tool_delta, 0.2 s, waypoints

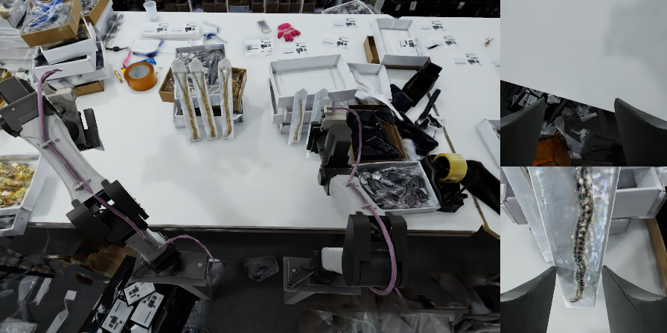R 221 710 545, 0 28 96, 100 0 0, 45. L -446 608 417, -14 86 49, 96 -1 29, 70. Camera 878, 0 86 51, 100 0 0

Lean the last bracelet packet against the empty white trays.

R503524510506506496483 L500500500
